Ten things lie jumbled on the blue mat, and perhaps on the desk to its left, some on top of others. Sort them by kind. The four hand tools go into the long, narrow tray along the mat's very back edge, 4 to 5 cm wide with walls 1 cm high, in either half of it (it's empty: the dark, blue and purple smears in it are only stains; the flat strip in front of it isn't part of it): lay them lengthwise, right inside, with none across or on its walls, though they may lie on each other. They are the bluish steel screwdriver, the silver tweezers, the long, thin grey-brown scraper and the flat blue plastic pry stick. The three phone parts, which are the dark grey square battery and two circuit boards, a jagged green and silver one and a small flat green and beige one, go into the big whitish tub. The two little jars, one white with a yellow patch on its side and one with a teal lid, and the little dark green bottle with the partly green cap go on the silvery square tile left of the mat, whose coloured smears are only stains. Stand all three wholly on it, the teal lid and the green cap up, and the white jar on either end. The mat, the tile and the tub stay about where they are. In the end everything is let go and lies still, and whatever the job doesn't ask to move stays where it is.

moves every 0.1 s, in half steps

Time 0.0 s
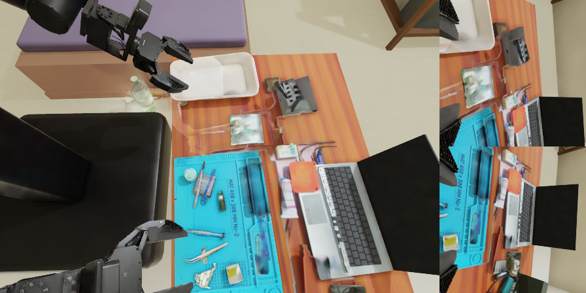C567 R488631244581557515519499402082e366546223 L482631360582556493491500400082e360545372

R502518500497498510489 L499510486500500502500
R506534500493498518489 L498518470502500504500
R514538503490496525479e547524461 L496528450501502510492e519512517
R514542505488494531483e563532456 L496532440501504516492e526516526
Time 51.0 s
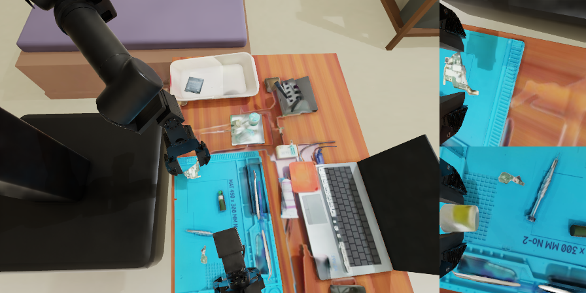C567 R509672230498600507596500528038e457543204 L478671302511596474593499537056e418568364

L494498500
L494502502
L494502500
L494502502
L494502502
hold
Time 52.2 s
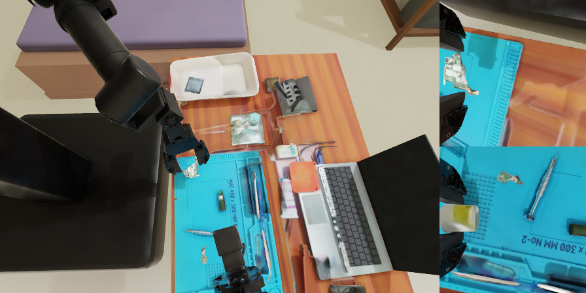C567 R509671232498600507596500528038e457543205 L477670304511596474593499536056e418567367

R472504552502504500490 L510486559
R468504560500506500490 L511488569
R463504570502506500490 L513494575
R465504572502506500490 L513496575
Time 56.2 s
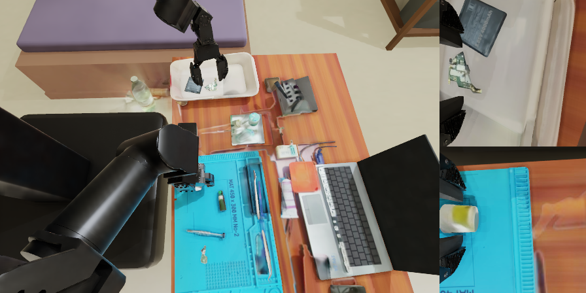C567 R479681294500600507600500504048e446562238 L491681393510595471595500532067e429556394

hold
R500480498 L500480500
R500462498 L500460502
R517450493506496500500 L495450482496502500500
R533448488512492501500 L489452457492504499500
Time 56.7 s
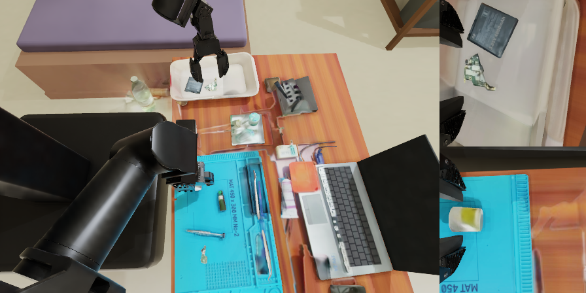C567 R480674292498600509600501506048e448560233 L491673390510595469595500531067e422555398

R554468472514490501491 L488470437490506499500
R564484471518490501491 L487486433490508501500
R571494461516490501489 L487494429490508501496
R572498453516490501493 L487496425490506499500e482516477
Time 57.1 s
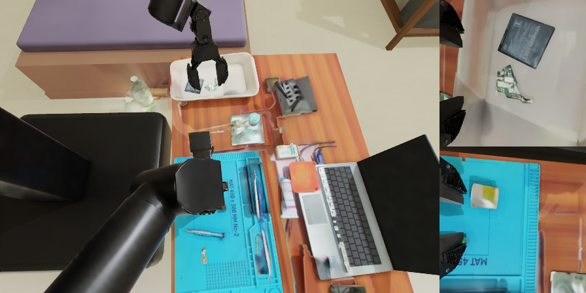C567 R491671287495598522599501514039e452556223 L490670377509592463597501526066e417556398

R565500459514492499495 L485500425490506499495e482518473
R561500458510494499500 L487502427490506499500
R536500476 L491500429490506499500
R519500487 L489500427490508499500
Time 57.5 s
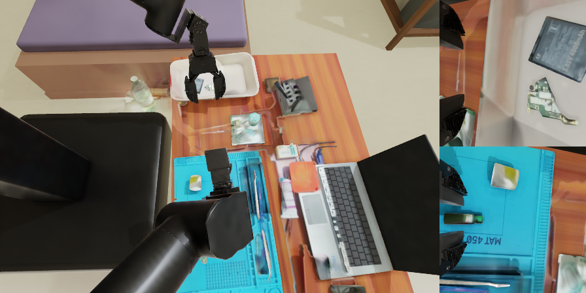C567 R500671281495596527598500518036e455553220 L488669362508589456598502522062e415559393

L487502423490508499500
L487502425490508499500
L487502425490508499494
L489500427490506499494
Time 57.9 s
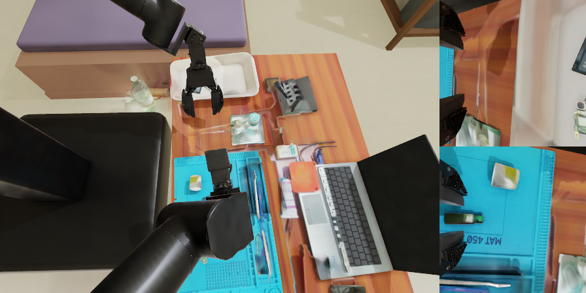C567 R500671281495596527598500518036e455553220 L486670347506586450599503517060e415561389

L491500425490506499493
L491500425490508497500
L491500425490508497500
L491500427490506499500e501514462
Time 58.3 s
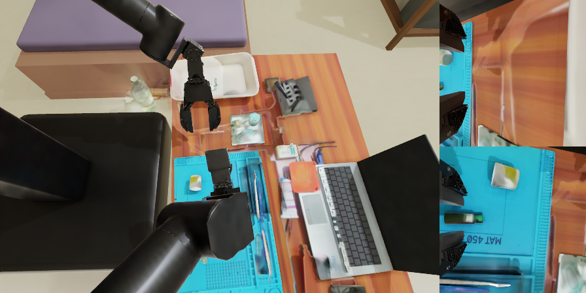C567 R500671281495596527598500518036e456553220 L484670332504582444599502511055e415563384

L491500427490506499500e501514460
L493500427488504497500
L491502431490506497500
L491502427490506497500
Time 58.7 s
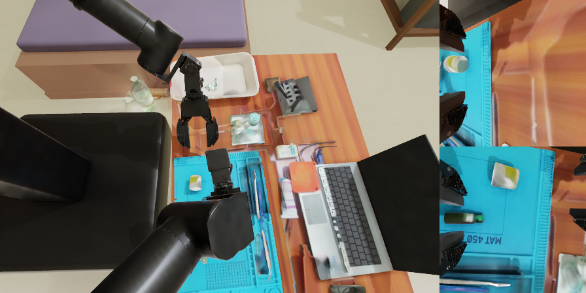C567 R500671281495596527598500518035e456553220 L483669318504578437600501507055e416565377

L493500427490506497500
L489500429490506499500
L493500457494504500500
L497500464496504500500
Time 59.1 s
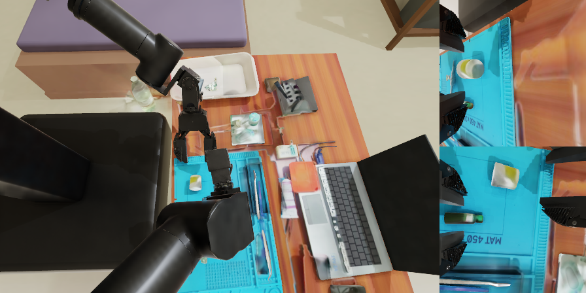C567 R500671281495596528598500518035e456553220 L481669306502574433600501504055e418567372

L497502464496502498500
L495498456494502498500
L494500471e514498499
L498502478e514498503
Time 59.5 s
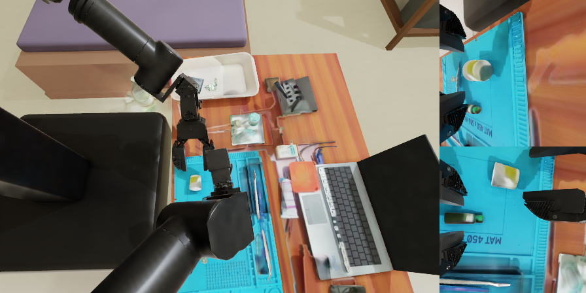C567 R500671281495596528598500518035e456553220 L481669299503572431600500504055e419567370

L497502482
L497500480
L497500484
L499500486
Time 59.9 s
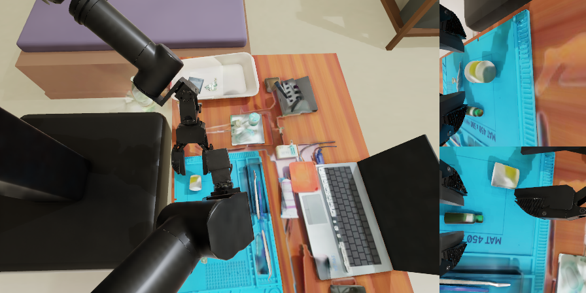C567 R500671281495596528598500518035e456553220 L480669296502572431600500503055e420567369

L499500486500502500500
L497500484e514498505
L499500490e513498509
hold
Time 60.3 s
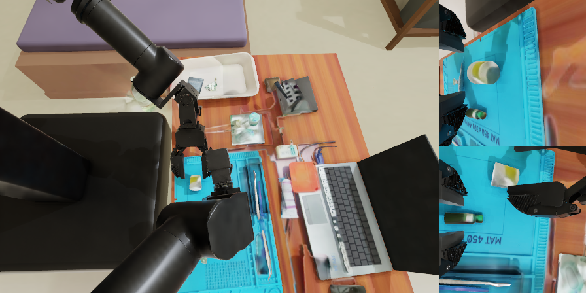C567 R500671281495596528598500518035e456553220 L480669294502572431600500502055e422567369

hold
hold
hold
R500498500498502500500 L504508498499498486500
R500496502498504500500 L506514496500498474500
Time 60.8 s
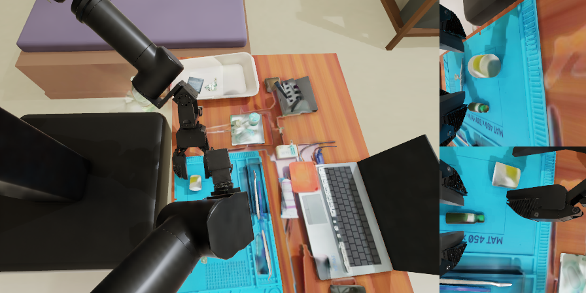C567 R500671281495596527598500517035e456553221 L482670293508572431600492504055e421567369

R500518504 L490524499502498470500
R498544502 L488526501502498468500
R494550494 L486534501501500484500
R495544490 L486542501
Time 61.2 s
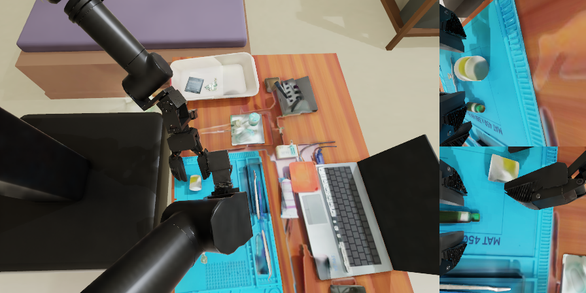C567 R501678282496596528599500517035e456555226 L481675293521570432597476505055e420567368

R499532492 L500532500
R496524494 L502522498
R496514494500502500486 L500514500500500498485
R496508496500502500486 L500506498500500500485
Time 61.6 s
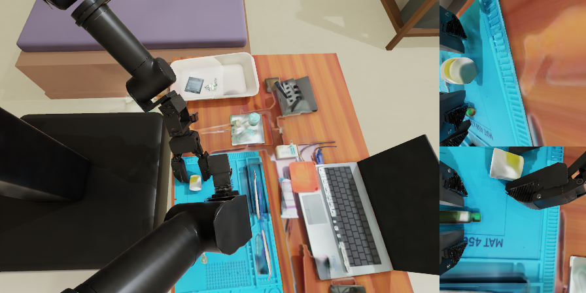C567 R500681282496596528599500516030e456556230 L481679293521570432597475505048e425567364

R498504496498500500475 L498502498500502500473
R500502498498500500482 L498500498500502500480e509498509
R500500498500500500488 L498500500500500500487e509498511
R498500496500500500491 L498500502500502500489
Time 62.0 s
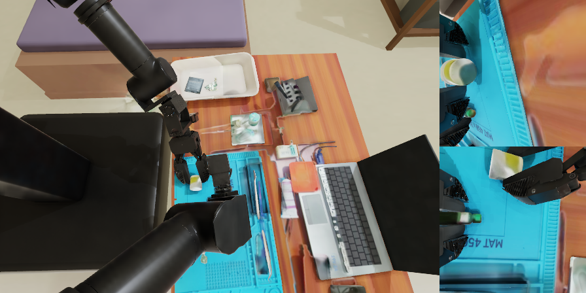C567 R500681282496596527599500516017e456556230 L481679293521570431597476504037e427566365

R500500496500500500491 L498500500500500500489
R500500500500500500491 L502500500500500500489
R498496502 L500496500
R498494502 L498492500
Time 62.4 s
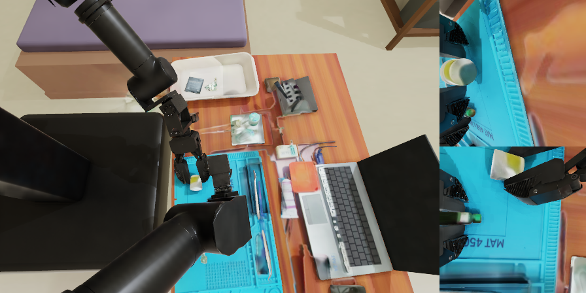C567 R500681282496596527599500516017e456556229 L481679293521570431597475504037e426566366

R500482500 L498482500
R500474498 L496476500
R502458500 L498462502
R502448506 L496450500
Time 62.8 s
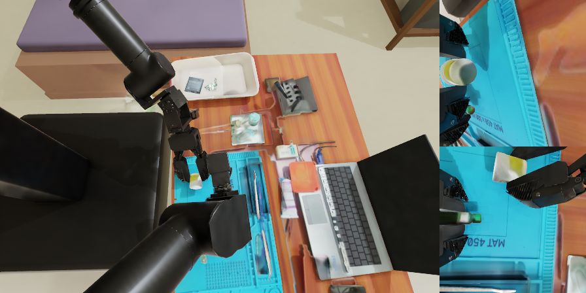C567 R500675281495596527599500516017e455554224 L482673293521570432597475504037e421566371

R503464508 L494466498
R501484508 L494488498
L494500500e505498510
hold
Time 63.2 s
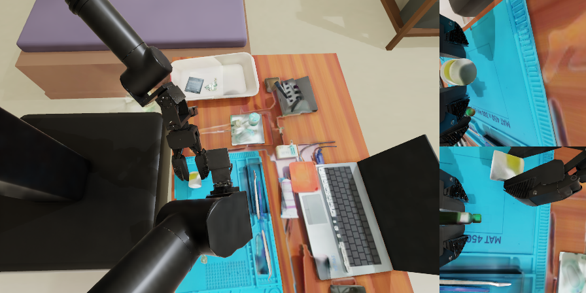C567 R500672282496596527599500516017e455553221 L481670294521570431597475504037e419566375

L496500498
hold
hold
hold
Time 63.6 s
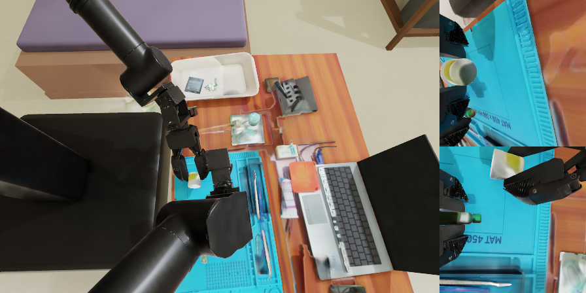C567 R500672282496596527599500516017e455553221 L481670293521570431597476504037e419566375

hold
hold
hold
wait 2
L513500513507502492490
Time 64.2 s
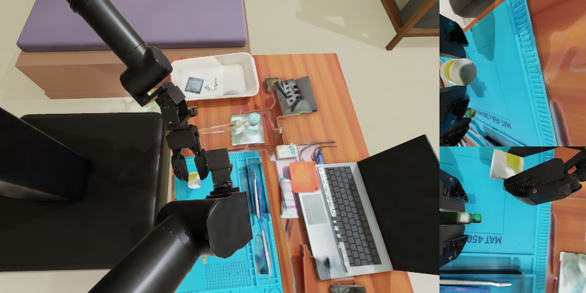C567 R500672282496596527599500516017e455553221 L481670294521570432597475504037e419565376

L524500526511506485490
L530500530516512477490
L528500530520514473490
L526500526522514472490
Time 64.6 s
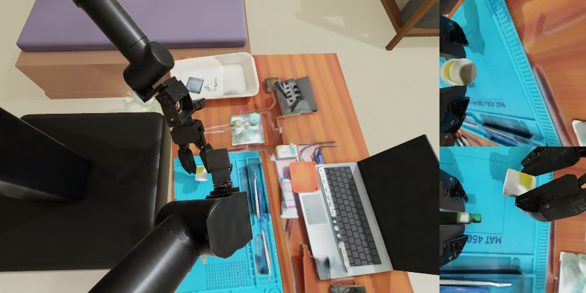C567 R500672282496596527599500516017e455553221 L487670300528574439591459493037e420564379

L524500526524516472490
L524500526524516474490
L526498526524516474490
L526500526524516474490
